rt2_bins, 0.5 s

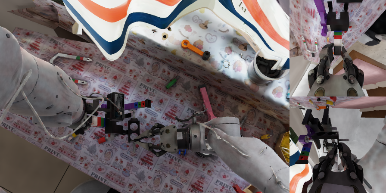R 264 109 141, -48 87 -12, -87 -49 1, 4. L 250 257 163, 5 -9 -99, -87 -48 -1, 22. Camera 202 52 1030, 20 11 -97, 46 -89 0

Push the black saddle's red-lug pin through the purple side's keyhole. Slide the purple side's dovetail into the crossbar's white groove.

0 136 133 128 129 129 128 255 128 128 128 128 128 128 255
